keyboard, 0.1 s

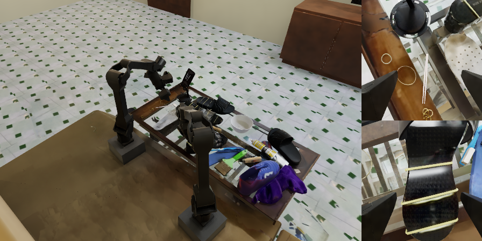R 71 922 820, 27 95 13, 48 -2 -88, 86. L -84 866 1158, 38 91 15, 33 2 -94, 86. Camera 955, 0 68 73, 100 0 0

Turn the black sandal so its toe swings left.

L> a3 f4 s1 e1
